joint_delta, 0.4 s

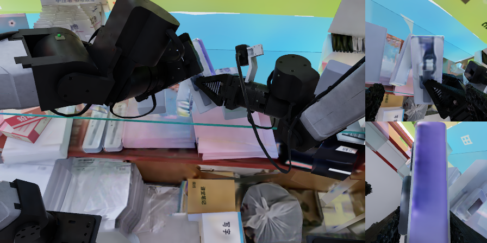R joints 33 110 33 70 -33 37, 319 7 115, 40 91 -11, 67 -37 -65, 45. L joints -53 73 54 -23 -27 -62, 278 66 196, 76 -26 -59, 10 -85 51, 94. Camera -81 -4 539, 56 10 -82, 10 -99 -5

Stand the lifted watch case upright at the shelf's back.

R506539504608457498481
